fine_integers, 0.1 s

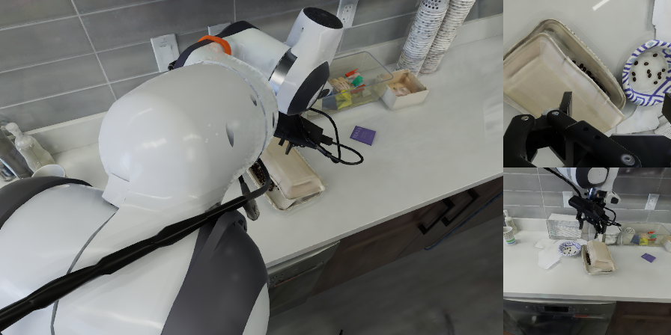R 529 -220 394, 6 20 -98, 30 93 21, 89. Camera 23 -131 998, 59 -5 -80, -9 -100 0
52912,-21980,39398,4776,30587,3227,8860

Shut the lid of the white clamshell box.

done
